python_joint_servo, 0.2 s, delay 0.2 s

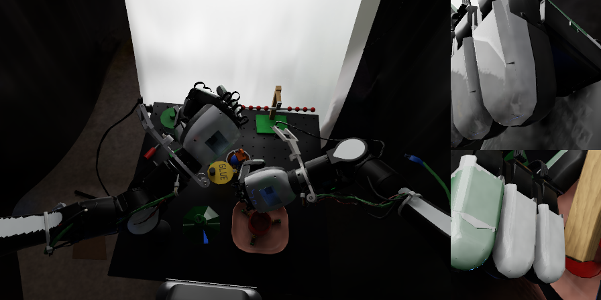R joints -22 -71 86 -103 70 -50, 454 -66 78, 27 15 -95, 51 -86 1, 17, tips 39 93 68, 39 50 73, 24 75 5, 40 72 -8, 55 71 -20. L joints 23 -65 47 161 44 -17, 517 50 273, 88 7 -47, 32 -82 47, 64, tips 15 -117 83, 16 -27 86, 14 -73 18, 31 -74 7, 48 -74 -3. Camera 138 -16 740, 51 3 -86, 7 -100 1
right.servo_j([-0.390, -1.239, 1.495, -1.806, 1.227, -0.873])
right.gripper.move(0.017)
right.move_thumb(0.039, 0.093, 0.068)
right.move_index(0.039, 0.050, 0.073)
right.move_middle(0.024, 0.075, 0.005)
right.move_ring(0.040, 0.072, -0.008)
right.move_little(0.055, 0.071, -0.020)
left.servo_j([0.397, -1.137, 0.822, 2.813, 0.774, -0.300])
left.gripper.move(0.064)
left.move_thumb(0.015, -0.117, 0.083)
left.move_index(0.016, -0.027, 0.086)
left.move_middle(0.014, -0.073, 0.018)
left.move_ring(0.031, -0.074, 0.007)
left.move_little(0.048, -0.074, -0.003)

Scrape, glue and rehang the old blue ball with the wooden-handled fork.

right.servo_j([-0.299, -1.201, 1.460, -1.863, 1.254, -0.778])
right.gripper.move(0.000)
right.move_thumb(0.039, 0.092, 0.068)
left.gripper.move(0.070)
